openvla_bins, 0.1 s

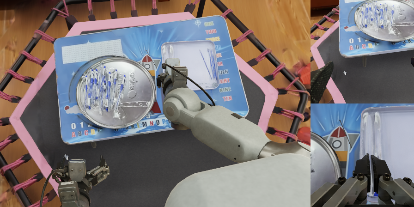R 43 -104 1376, -7 -34 94, 100 -4 6, 6. L -202 149 1178, -6 -46 88, 100 -7 3, 100. Camera 1262, 0 -42 -91

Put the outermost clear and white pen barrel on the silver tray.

121 131 126 128 127 127 0 128 128 128 128 128 128 255
